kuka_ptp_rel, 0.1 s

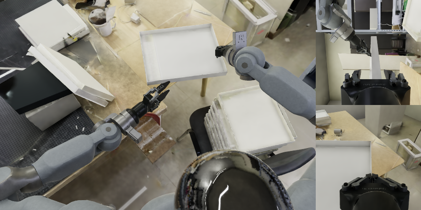R joints 5 42 -43 94 106 -35 48, 706 -222 260, 77 6 -63, 8 -100 0, 2. L joints 25 -28 46 -113 29 5 -17, 514 11 265, 63 -78 0, 0 0 -100, 60. Camera -25 89 1115, 48 -3 -88, -7 -100 0

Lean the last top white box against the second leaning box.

R: PTP_REL {A1 0.42, A2 -0.08, A3 -0.59, A4 0.00, A5 0.27, A6 0.27, A7 -0.07}
R: GRIP(0.0)
L: PTP_REL {A1 -0.01, A2 0.12, A3 0.02, A4 -0.10, A5 -0.13, A6 -0.04, A7 -0.04}
L: GRIP(61.0)
